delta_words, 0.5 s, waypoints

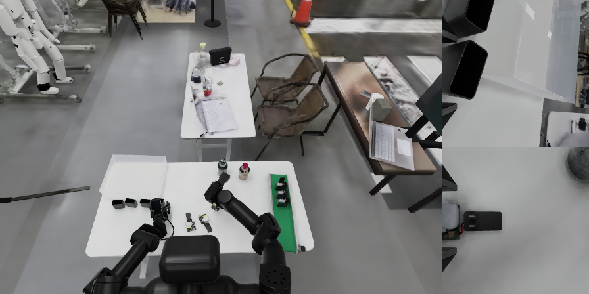R 16 1262 603, 13 97 21, 84 1 -54, 63. L -314 1285 583, -22 52 83, 97 0 26, 69. Camera 1307, 2 78 62, 100 -3 0

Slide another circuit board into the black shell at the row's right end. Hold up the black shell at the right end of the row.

R right 4 down 2 away 3 tipright 1 open 1 L right 5 away 7 cw 5 open 1
